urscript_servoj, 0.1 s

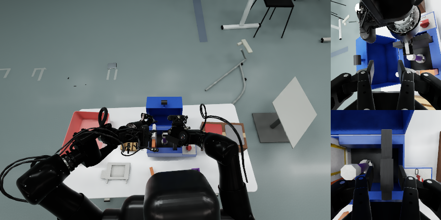R joints 121 3 -43 75 15 15 -37, 433 -55 156, 34 -1 -94, -4 -100 0, 44. L joints -143 39 44 -104 103 -10 -22, 397 51 356, 46 -53 -71, -80 11 -60, 43. Camera 32 2 1157, 49 -1 -87, -3 -100 -1
servoj([2.1053, 0.0512, -0.7472, 1.3008, 0.2683, 0.2580, -0.6536]) # right
rq_move(127) # right
servoj([-2.5045, 0.6782, 0.7637, -1.8125, 1.8047, -0.1666, -0.3882]) # left
rq_move(131) # left

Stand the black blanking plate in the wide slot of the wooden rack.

servoj([2.0966, 0.0560, -0.7517, 1.2944, 0.2637, 0.2567, -0.6504]) # right
rq_move(140) # right
rq_move(128) # left
